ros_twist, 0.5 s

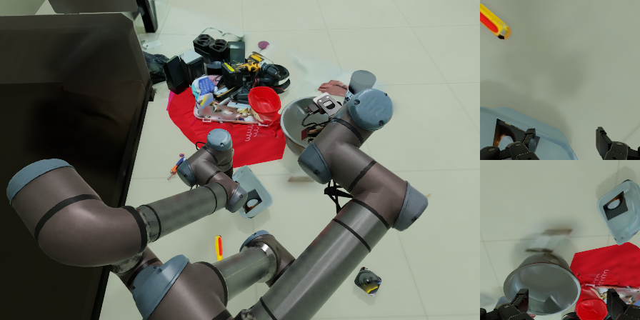R 369 -278 423, 47 -1 -88, 3 100 1, 88. L 392 34 90, 0 0 -100, 67 75 0, 71. Camera -135 -47 1066, 56 2 -83, 1 -100 -2

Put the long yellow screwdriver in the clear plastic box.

right_twist: {linear: {x: 0.000, y: 0.000, z: 0.000}, angular: {x: 0.00, y: 0.00, z: 0.00}}
right_gripper: {position: 0.088}
left_twist: {linear: {x: -0.112, y: 0.277, z: -0.018}, angular: {x: 0.00, y: -0.01, z: 0.76}}
left_gripper: {position: 0.072}
